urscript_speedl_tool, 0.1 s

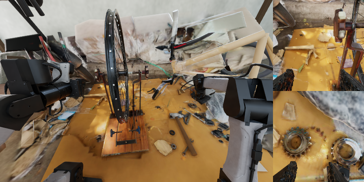R 467 439 536, 46 83 32, 38 14 -91, 39. L -283 176 371, -8 26 96, 100 6 6, 57. Camera 556, -2 52 85, 100 4 0

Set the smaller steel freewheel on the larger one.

speedl(in_tool([0.012, -0.018, -0.012, 0.08, 0.04, 0.03]), a=5) # right
rq_move(151) # right
speedl(in_tool([-0.004, 0.002, 0.000, 0.00, 0.00, 0.00]), a=5) # left
rq_move(102) # left
